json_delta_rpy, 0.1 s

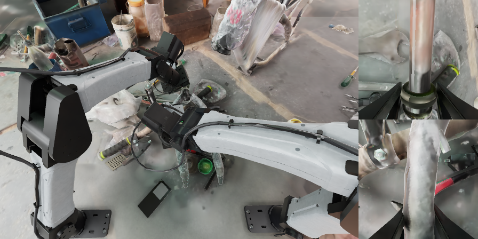R 261 4 62, 41 7 -91, 17 -98 0, 29. L 467 -27 91, 36 -44 -82, 13 -85 52, 44. Camera 56 0 551, 48 -2 -88, -2 -100 1

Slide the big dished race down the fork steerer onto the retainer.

{"right": {"grip": 0.20}, "left": {"position": {"x": -2.1, "y": -0.3, "z": -0.3}, "grip": 0.34}}
